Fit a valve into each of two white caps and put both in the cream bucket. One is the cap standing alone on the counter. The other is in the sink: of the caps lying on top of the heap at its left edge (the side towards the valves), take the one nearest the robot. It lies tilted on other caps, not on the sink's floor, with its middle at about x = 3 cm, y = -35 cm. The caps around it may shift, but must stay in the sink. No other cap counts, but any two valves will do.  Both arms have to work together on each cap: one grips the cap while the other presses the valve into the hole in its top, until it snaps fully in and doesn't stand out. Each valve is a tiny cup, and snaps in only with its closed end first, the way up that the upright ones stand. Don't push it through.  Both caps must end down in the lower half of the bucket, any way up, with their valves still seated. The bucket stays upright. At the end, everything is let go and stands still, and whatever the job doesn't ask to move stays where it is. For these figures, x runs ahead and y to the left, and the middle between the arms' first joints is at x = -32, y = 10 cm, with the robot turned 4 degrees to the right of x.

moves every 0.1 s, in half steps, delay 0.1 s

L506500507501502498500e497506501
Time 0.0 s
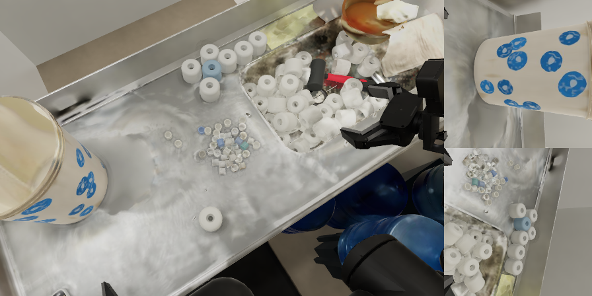C571 R565633317435558549559499581107e607643225 L425665233465527590593500537107e479623110

L520500525503510497500e489520506
L543500554509522495500e477540514
L564500576512532492500e462558524
L584494592514542493500e452572534
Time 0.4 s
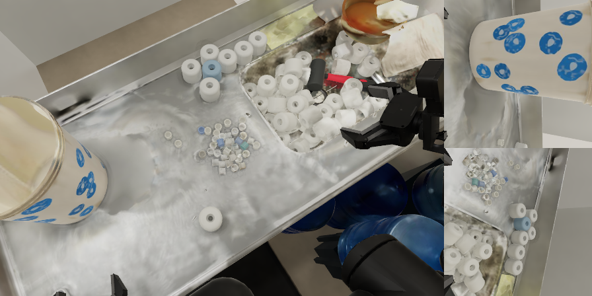C571 R565633317435558549559499581107e607643225 L431666240475525594596496526107e476628112

L600488599516552493500e441580545
L614484598514558497500e429582558
L624482589513562501500e419580567
L627482575509566504500e414572575
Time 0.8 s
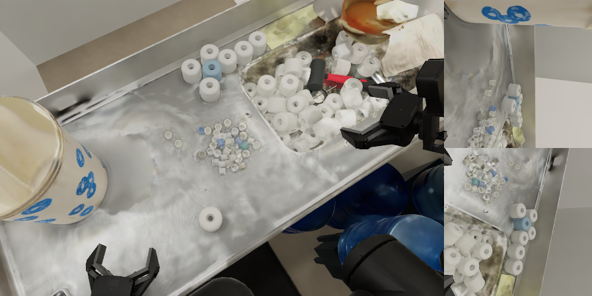C571 R565633317435558549559499581107e607643225 L454665259514517598599490487107e464642121

L622490556506568507500e409562582
L609498535504566512500e407550586
L594510518500562515500e408536584
L573518506497558518500e413524581
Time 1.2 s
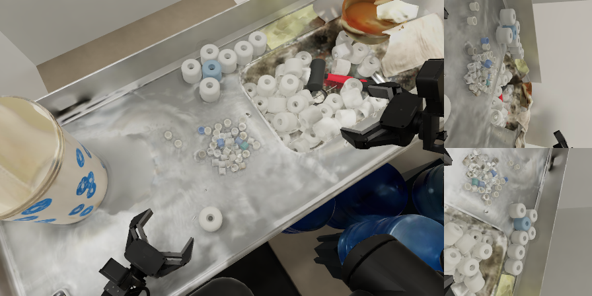C571 R565633317435558549559499581107e607643225 L479664267558517580581494442107e447654137

L551526497494550521500e420514576
L531528493494542521500e431504565
L517526490493534517500e444498553
L506522491495522513500e458496539
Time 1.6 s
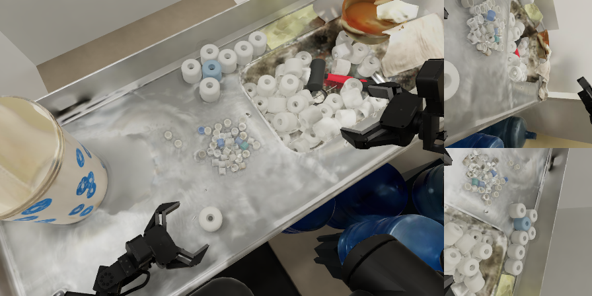C571 R565633317435558549559499581107e607643225 L490670265579529554557499418107e433656150

L501514496496512509500e473496524
L501506498499506504500e488498513
hold
hold
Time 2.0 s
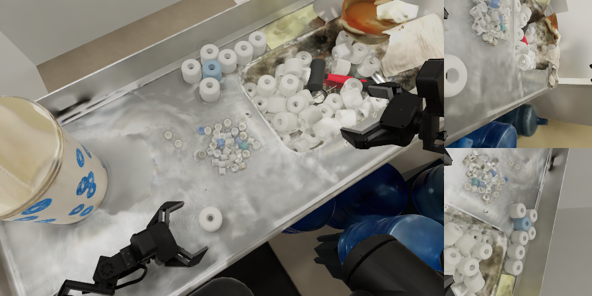C571 R565633317435558549559499581107e607643225 L491672265581534547550500414107e428656155

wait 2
R497502501e499502502
R489508506499500502500e495506507
R474516516498498506500e490512515
R461526521496496509500e484518524
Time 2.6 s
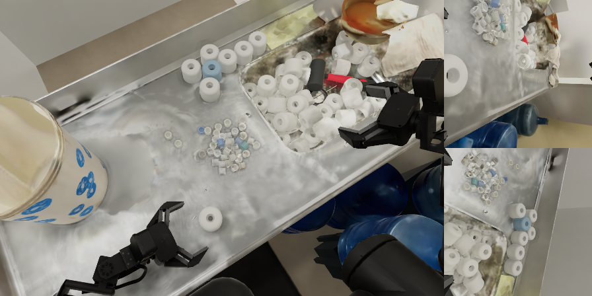C571 R563634318434558549559499581107e607644226 L491672264581534547550500413107e428656155

R448532527494494510500e477522530
R434538530494492510500e474524537
R419542530494492510500e468526541
R404546528492490510500e464526546
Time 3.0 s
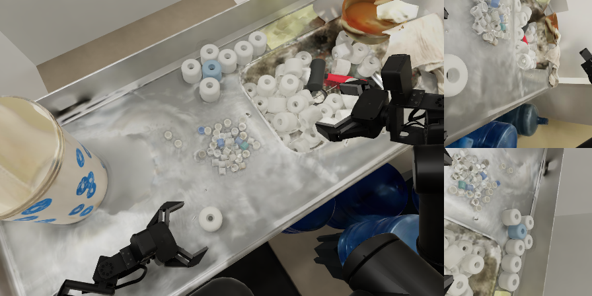C571 R554640323430555545557506582107e603647231 L491672264582534547550500413107e428656155

R391548525490486509500e459526553
R380548521491484505500e457524554
R372548513493484501500e454520555
R367546505494482500500e452518554
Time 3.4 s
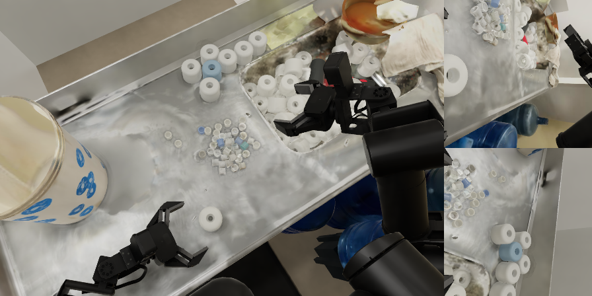C571 R530651328424554534549514586107e594653242 L491672264582534547550500413107e428656155

R363546497494480498500e450514553
R364544489498480495500e450510553
R368542479499480491500e452506550
R377540474503480488500e452502550
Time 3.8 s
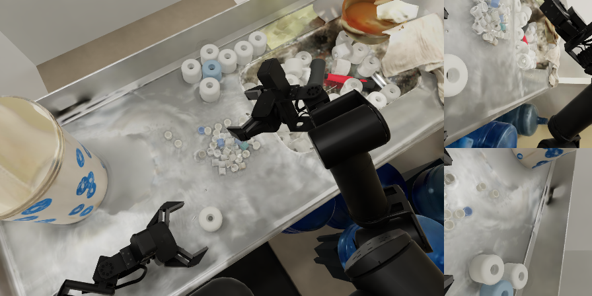C571 R507660328422557525539515591107e585655251 L491672264582534547550500413107e428656155

R387538470505480487500e456500545
R399536466505480487500e459498542
R414534467506482485500e463496539
R428532471508484486500e467494534
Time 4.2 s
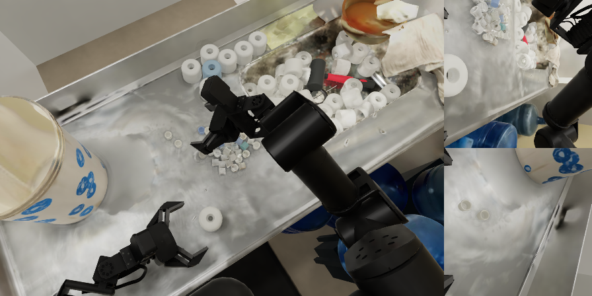C571 R482670322425564515527509596107e576656261 L491672264582534547550500413107e428656155

R441526474507486488500e474494528
R457522478506490490500e480494522
R469516485507492492500e485496516
R482510491504494495500e492498510
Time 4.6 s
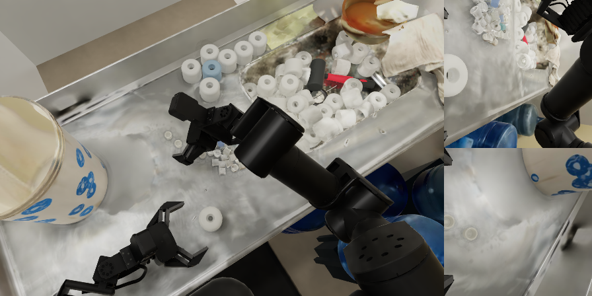C571 R471675317429570512519502598107e571655266 L491672264582534547550500413107e428656155

R493504497e496498505
hold
hold
hold
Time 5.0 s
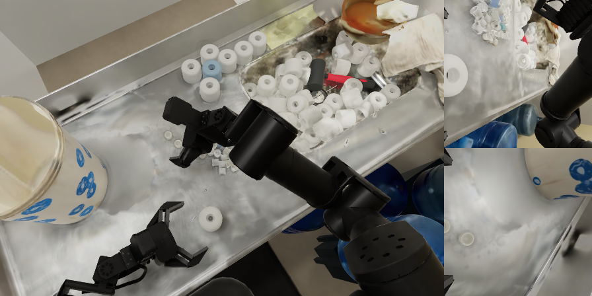C571 R469676316430571512517501598107e570654267 L491672264582534547550500413107e428656155

hold
R501504503500500500460 L503508503500500500471
R501508507500500500460 L507514505500500500471
R502508505500502500460 L507510505500500500479
R501510503500502500460 L507508505500498500495
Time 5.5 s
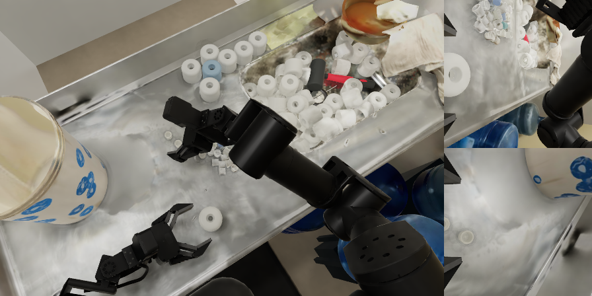C571 R469676317430570512517500599080e570654267 L491674265582534547550500413082e428656155

R501510503500500500474 L506510507
R501510503498500499486 L507510505
R502510501 L507510505
R500508500 L507510505
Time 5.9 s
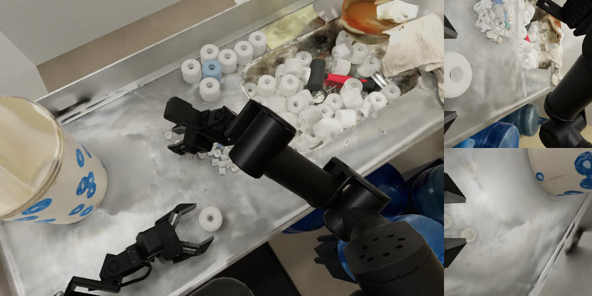C571 R470678317430571512518500598041e570655266 L492676265581534547550500413078e429656155

R500508500 L507508505
R501508498 L507506505
R501508498 L504506506
R501508498 L504506506
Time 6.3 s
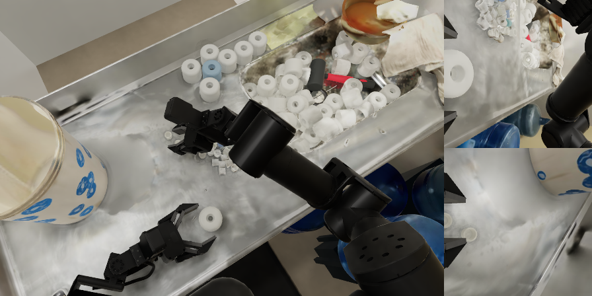C571 R470679318430571512518500598041e570655266 L493678265582534547550500413078e430657156

R501508498 L504506506
R501508498 L505504504
R501506498 L503504503
R501506498 L503502503
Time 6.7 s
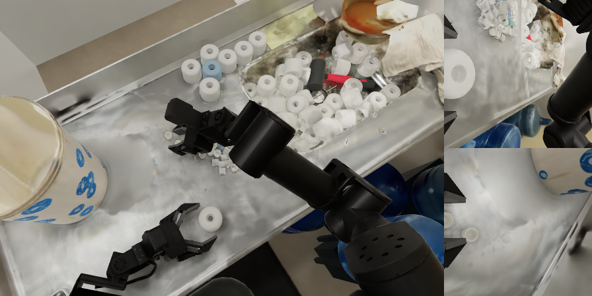C571 R470680318430571512518500598041e570655266 L494679266582534547550500413078e430657156

R498506499 L502502505
R500506500 L502502505
R499504497 L502502505
R499504497 L505504504
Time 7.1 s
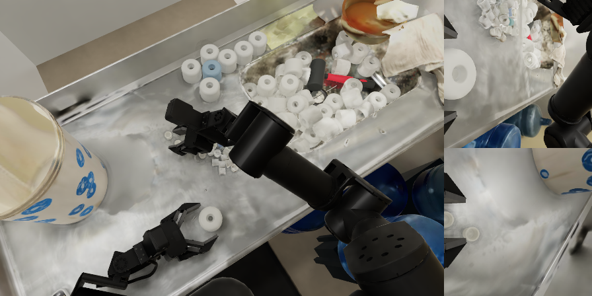C571 R470681318430571512518500598041e570655265 L494680266582534547550499413078e431657156

R499506497 L505504504
R499506497 L503502503
R500506496 L502502505
R499506497 L502504505
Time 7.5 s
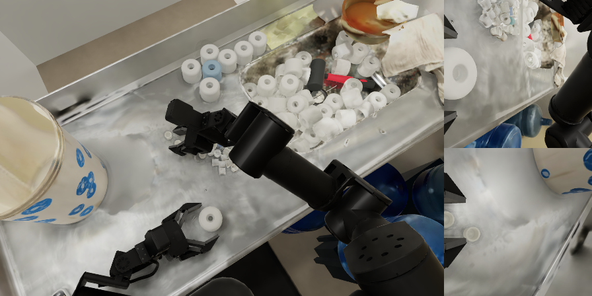C571 R470682318430571512518500598041e570655265 L495681266582534547550500413078e431658157

R499506497 L505504504
R499504497 L503502503
R500504496 L503498503
R499502497 L500498504
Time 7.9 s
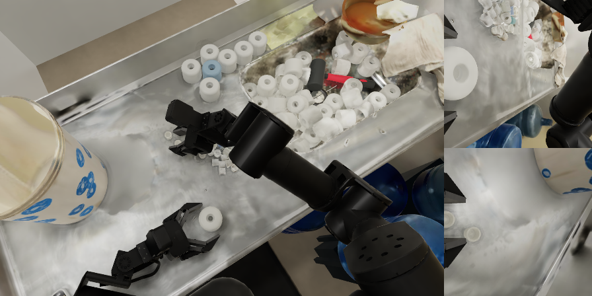C571 R470682318430571512518501598041e571655265 L496682267581534547550500413078e431658157

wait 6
R500502500500500500467 L500500500500500500462
R500502500500500500467 L500500500500500500462
R501500498500500500478 L500500500500500500473
R501500498500500500491 L500500500500500500485
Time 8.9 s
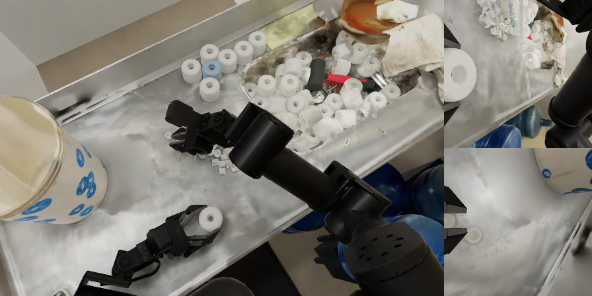C571 R470683318430571512518501598017e570655265 L496681267581534547550500414056e431658157

R500500500500500500491 L500500500500500500485
R500500500500500500491 L500500500500500500485
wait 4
R500490500
R500480500
R499472502
R499472502
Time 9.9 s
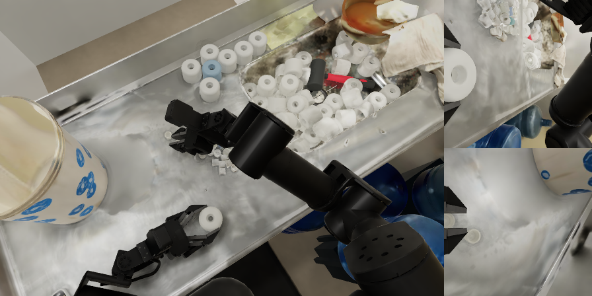C571 R470681317431571512518501598017e570655265 L496681267581534547550500414056e431658157

R501472503
R500470504
R500480506
R500490504
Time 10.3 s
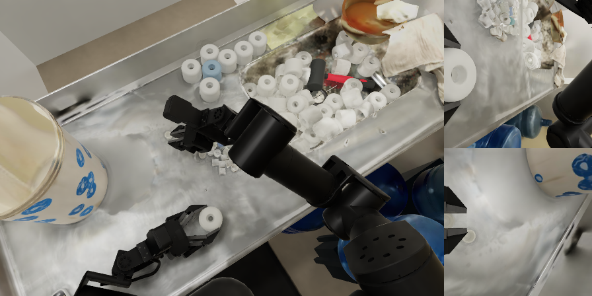C571 R470676317431571512518501598017e569654267 L496681267581534547550500414056e431658157

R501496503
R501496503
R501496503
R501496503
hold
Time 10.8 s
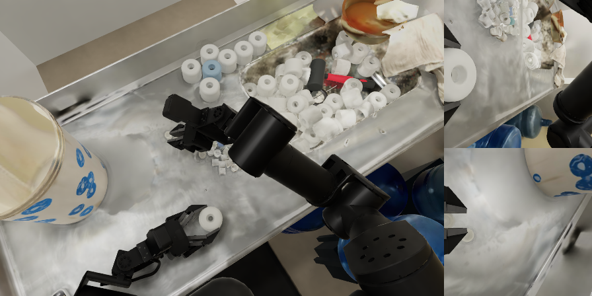C571 R470676317431571512518501598014e569654268 L496681267581534547550500414056e431658157

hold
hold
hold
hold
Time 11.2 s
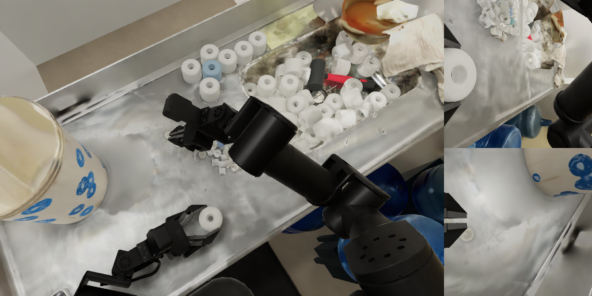C571 R470675318430571512518501598006e569654268 L496681267581534547550500414056e431658157

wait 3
R499506502500500500533
R499512502500500500533
R499514502500500500522
R500516500500500500506
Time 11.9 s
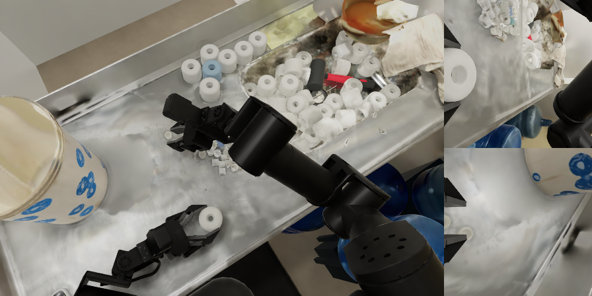C571 R469676318430571512518501598035e569654268 L496681267581534547550500414056e431658157

R500516500
R500516500
R499512502
R500512500
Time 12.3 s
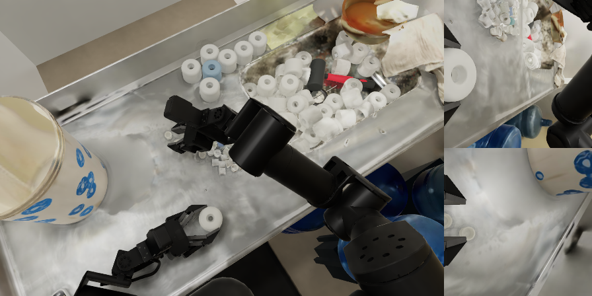C571 R469678318430571512517500598037e570654267 L496681267581534547550500414056e431658157

R498512499
R498512499
R498510499
R499510497
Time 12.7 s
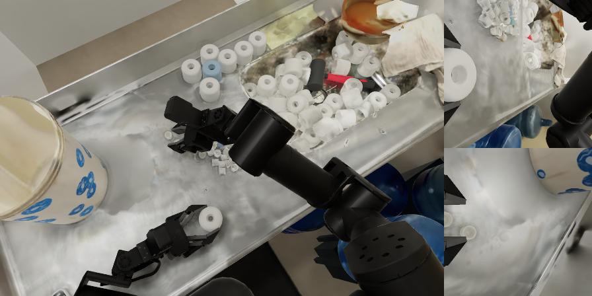C571 R469680319430570512518500598037e570655266 L496681267581534547550500414056e431658157

R499510497
R499508497
R499508497
R499510497
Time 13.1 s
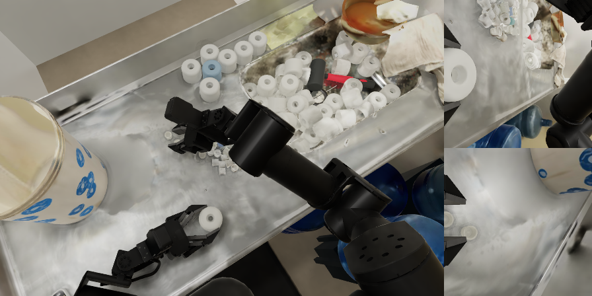C571 R469680319430571512518500598037e570655266 L496681267581534547550500414056e431658157

R499510497
R499510497
R499510497
R499510497
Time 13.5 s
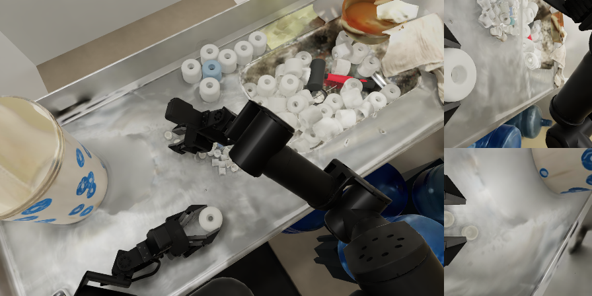C571 R469681319430570512518500598037e570655265 L496681267581534547550500414056e431658157

R499510497
R499510497
R499508497
R499506497
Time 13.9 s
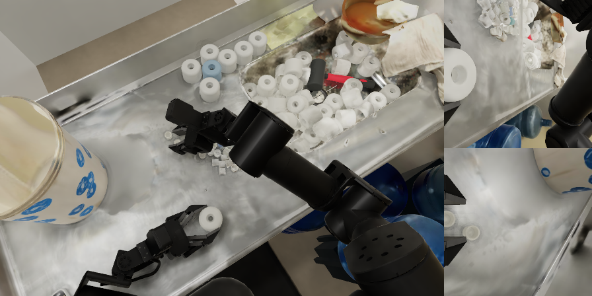C571 R470682319430570512518500598037e570655265 L496681267581534547550500414056e431658157

R497504497
R497504497
R499504497
hold
hold
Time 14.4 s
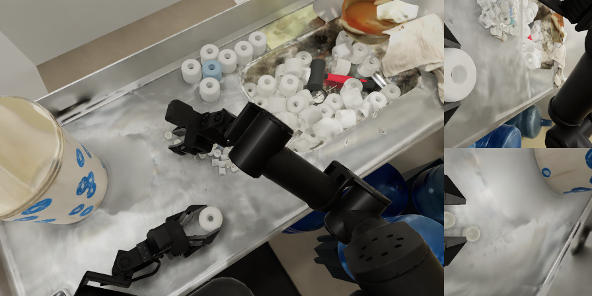C571 R469683318430571512518501598037e570655265 L496681267581534547550500414056e431658157

hold
hold
R500500500500500500470
R500500500500500500470
R500500500500500500480
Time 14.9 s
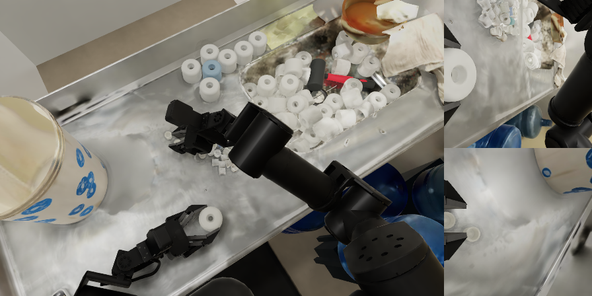C571 R469683318430571512518501598028e570655265 L496681267581534547550500414056e431658157

R500500500500500500491
R500500500500500500491
R500500500500500500491
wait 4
R500490500
R500480500
R499472502
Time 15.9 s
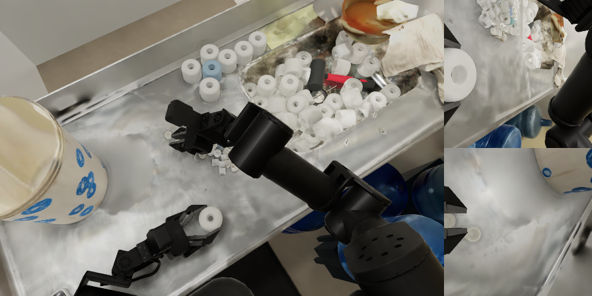C571 R469683318430571512518501598017e570655265 L496681267581534547550500414056e431658157

R499470502
R499472502
R499472502
R501480503
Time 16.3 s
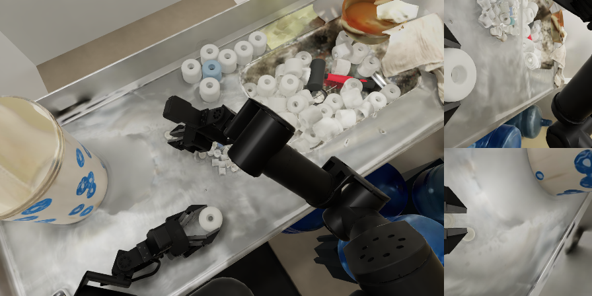C571 R469678318430571512518501598017e569654267 L496681267581534547550500414056e431658157

R501490503
R501496503
R501496503
R501496503
R501496503
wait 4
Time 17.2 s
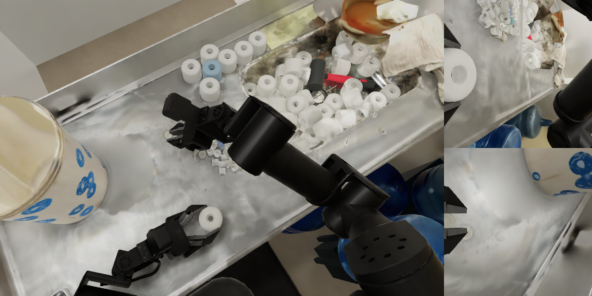C571 R469676318430571512518501598017e570654268 L496681267581534547550500414056e431658157

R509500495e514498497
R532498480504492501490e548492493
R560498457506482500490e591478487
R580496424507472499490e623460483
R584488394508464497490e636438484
